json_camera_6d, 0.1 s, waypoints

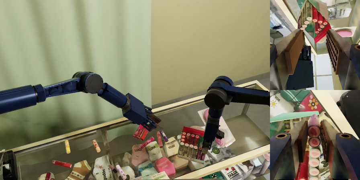R 286 237 1008, 1 77 64, -33 60 -73, 16. L 89 132 950, 66 47 58, -15 -68 72, 29. Camera 936, -2 -76 -65
{"right": {"position": [0.286, 0.237, 1.008], "rotation": [0.943, 0.207, -0.259, -0.332, 0.602, -0.727], "gripper": 0.016}, "left": {"position": [0.089, 0.132, 0.950], "rotation": [-0.732, 0.565, 0.382, -0.153, -0.682, 0.716], "gripper": 0.029}}

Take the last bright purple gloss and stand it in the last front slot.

{"right": {"position": [0.286, 0.239, 1.010], "rotation": [0.940, 0.205, -0.272, -0.340, 0.600, -0.724], "gripper": 0.009}, "left": {"position": [0.089, 0.132, 0.950], "rotation": [-0.733, 0.565, 0.379, -0.151, -0.678, 0.719], "gripper": 0.030}}
